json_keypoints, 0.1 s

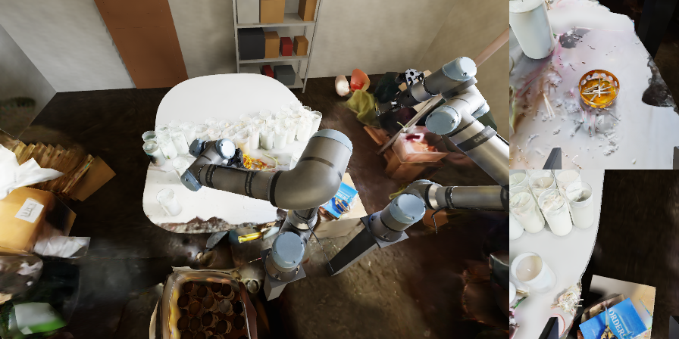R 371 -332 434, 50 2 -87, 1 -100 -2, 88. L 379 314 189, -14 -63 -76, -98 21 0, 87. Camera -196 467 1023, 58 -19 -79, -31 -95 0
{"right": {"points": [311.9, -334.6, 537.7, 370.6, -278.3, 434.4, 372.2, -385.9, 432.7]}, "left": {"points": [395.9, 389.9, 281.1, 326.9, 325.5, 189.6, 431.8, 303.1, 189.1]}}

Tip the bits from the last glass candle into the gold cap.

{"left": {"points": [393.8, 392.4, 282.6, 324.3, 328.6, 190.9, 429.5, 306.0, 190.1]}}
